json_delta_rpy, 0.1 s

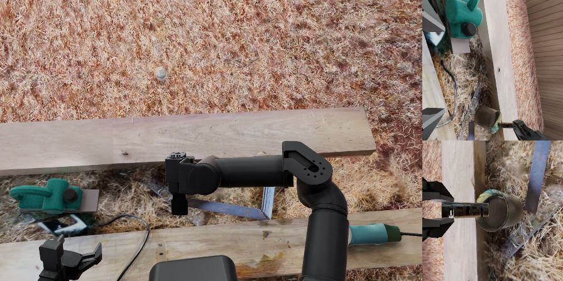R 477 35 189, 52 -4 -85, 7 100 0, 27. L 256 330 198, 79 -22 -57, -26 -97 1, 107. Camera 46 -43 1264, 42 -1 -91, -7 -100 -2

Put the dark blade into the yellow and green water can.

{"right": {"position": {"x": -0.9, "y": -0.1, "z": -1.9}, "grip": 0.00}}
